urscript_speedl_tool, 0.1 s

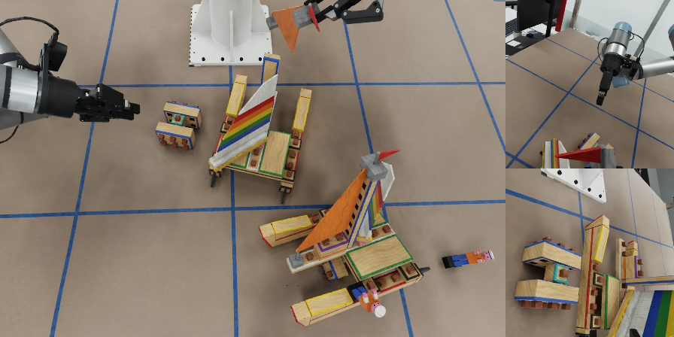R -238 611 405, 78 59 19, 61 -79 -7, 33. L 121 374 455, -78 61 -14, -38 -29 88, 25. Camera 816, 4 91 41, 100 -5 0

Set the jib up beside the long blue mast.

speedl(in_tool([0.000, 0.000, 0.000, 0.00, 0.00, 0.00]), a=5) # right
rq_move(161) # right
speedl(in_tool([-0.042, -0.030, 0.139, -0.74, 0.16, 1.26]), a=5) # left
rq_move(255) # left
